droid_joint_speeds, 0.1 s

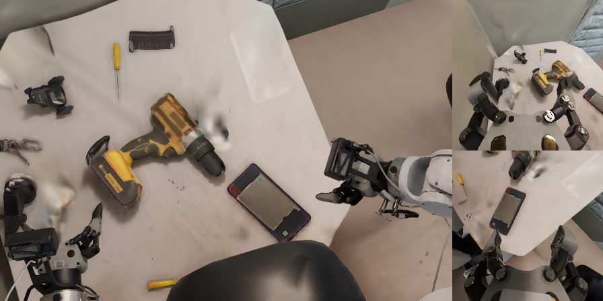R joints -58 -3 15 -114 -36 -13 -1, 291 -235 100, 40 65 -64, 80 -60 -11, 105. L joints 127 -80 -92 -135 79 -3 -15, 353 241 231, 95 -14 -29, -14 -99 2, 120. Camera 188 -1 1291, 16 -5 -99, -30 -95 0

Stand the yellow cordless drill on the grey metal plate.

[-0.05, -0.02, -0.05, 0.70, -0.54, -0.66, -1.28, 0.08, 0.00, 0.00, 0.00, 0.00, 0.00, 0.00, 0.00, 0.00]
